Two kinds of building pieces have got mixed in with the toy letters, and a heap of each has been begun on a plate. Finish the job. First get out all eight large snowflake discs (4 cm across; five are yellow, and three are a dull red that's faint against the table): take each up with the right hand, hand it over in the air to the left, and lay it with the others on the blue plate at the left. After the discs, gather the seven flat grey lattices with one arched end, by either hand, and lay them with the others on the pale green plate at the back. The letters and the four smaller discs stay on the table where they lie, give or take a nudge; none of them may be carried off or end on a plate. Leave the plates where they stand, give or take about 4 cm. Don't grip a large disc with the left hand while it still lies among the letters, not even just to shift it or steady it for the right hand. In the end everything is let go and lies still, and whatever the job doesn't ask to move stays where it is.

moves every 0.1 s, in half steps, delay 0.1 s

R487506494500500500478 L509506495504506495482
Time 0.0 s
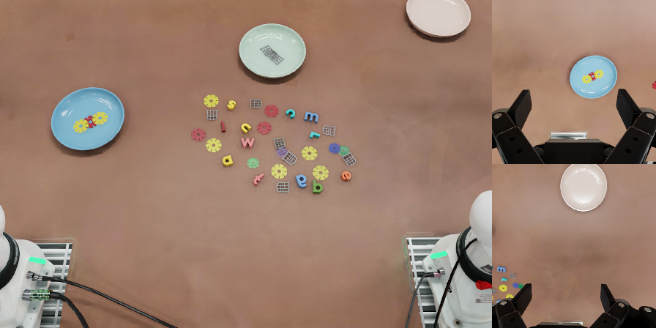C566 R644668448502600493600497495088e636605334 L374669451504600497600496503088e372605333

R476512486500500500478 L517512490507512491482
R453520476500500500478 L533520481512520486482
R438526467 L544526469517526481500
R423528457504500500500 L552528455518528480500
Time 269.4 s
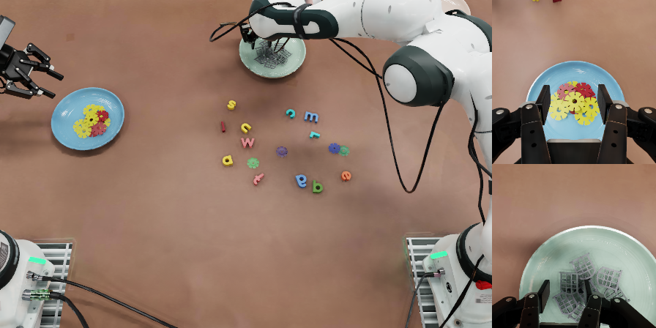C566 R520767470493599510599506516048e593660373 L392735412577561483478500402053e344611336

R548406467
R564412455
R574418445495500496500
R583428437495500496500
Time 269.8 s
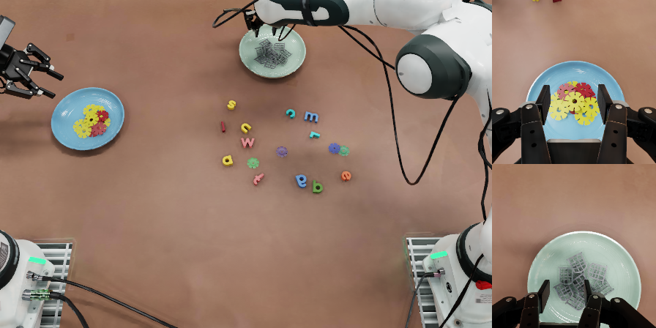C566 R524754471493599511599506516048e596651371 L392735412577561483478500402053e344611336

R587434435
R590442433
R591446434
R592450436
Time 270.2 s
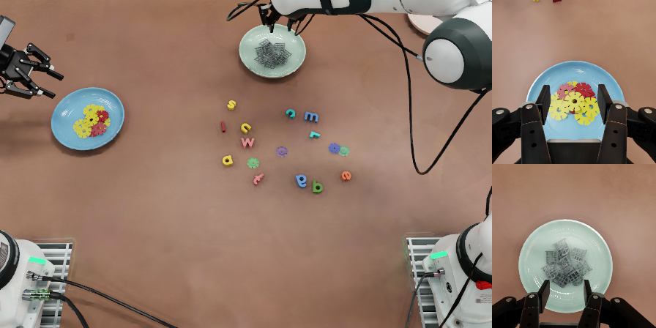C566 R534745466494599509599504516048e602638367 L392735412577561483478500402053e344611336

R594454435
R594456435
R592460436
R571468447
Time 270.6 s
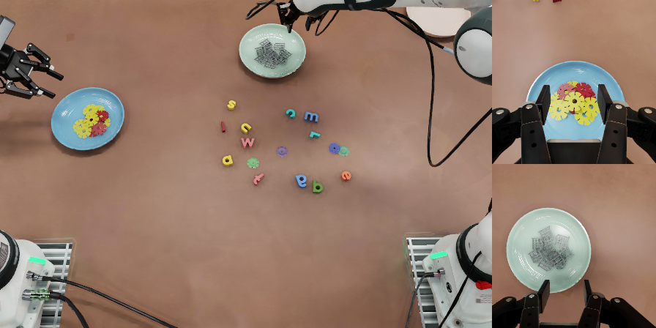C566 R544740461495599509599504516048e608628362 L392735412577561483478500402053e344611336

R563472449
R554476454
R552480458
R548482463
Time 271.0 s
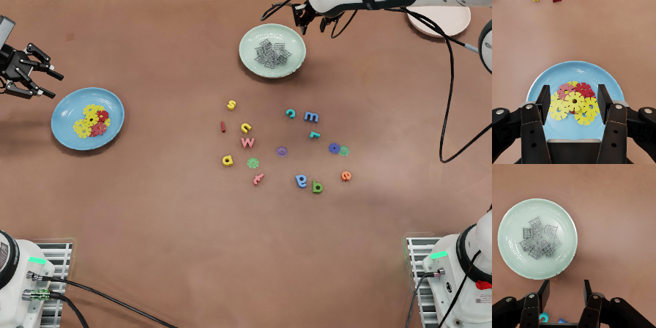C566 R554735455495600508599504516048e613621356 L392735412577561483478500402053e344611336

R543484467
R538484470
R533486473
R530486475
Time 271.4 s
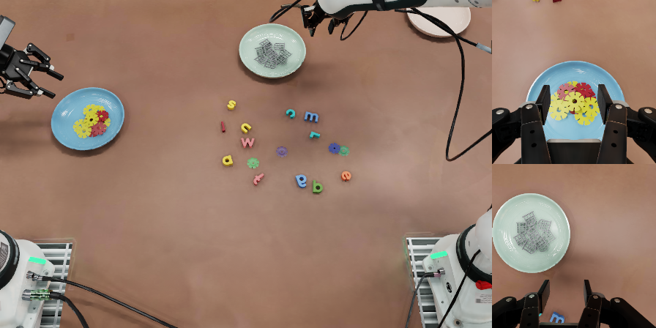C566 R558734453495600508599504516048e615618353 L392735412577561483478500402053e344611336

R530486475
R530486475
R526486478
R521488481
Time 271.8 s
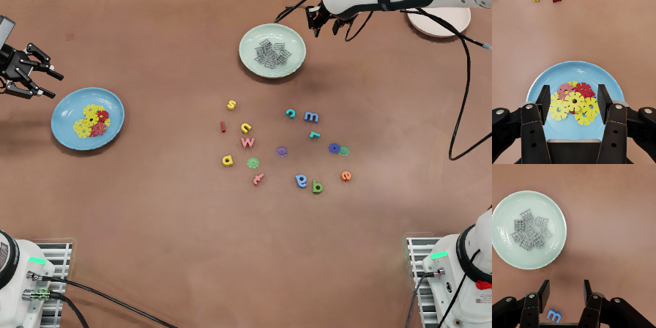C566 R561733451495600508599504516048e616616351 L392735412577561483478500402053e344611336

R516490484
R511492484
R511494487
R511494487
